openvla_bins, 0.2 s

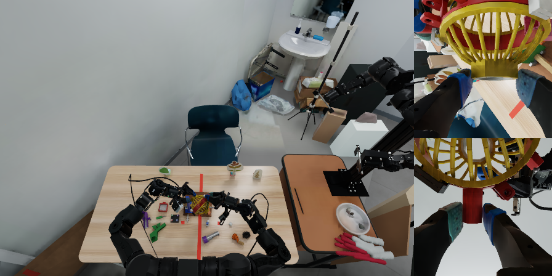R 2 283 1000, -89 -16 42, -45 16 -88, 16. L -74 302 1033, 81 37 47, -55 74 38, 41. Camera 1273, -1 -62 -78

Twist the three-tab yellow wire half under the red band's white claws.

127 129 128 130 128 126 0 128 128 128 127 127 128 166
